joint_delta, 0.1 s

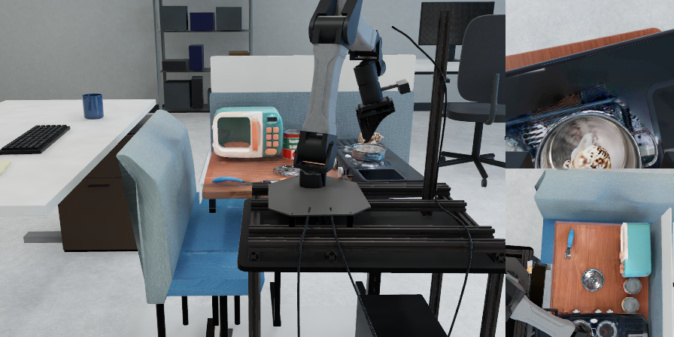R joints -30 105 81 -61 17 70, 294 -181 112, -7 -29 -95, -98 19 2, 29. Camera -1112 144 446, 96 -1 -29, -1 -100 0

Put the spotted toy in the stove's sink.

R502489498503501506495
